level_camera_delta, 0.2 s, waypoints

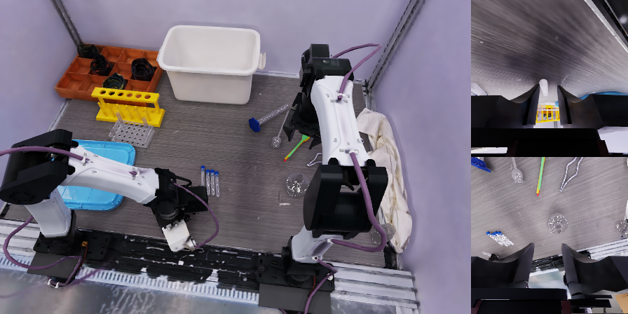R 173 623 446, 12 96 24, 89 0 -45, 51. L -207 816 352, -15 96 24, -88 -2 -47, 32. Camera 828, 0 85 53, 100 0 0

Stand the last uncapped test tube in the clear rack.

R500500500500500500499 L506501502501501498501
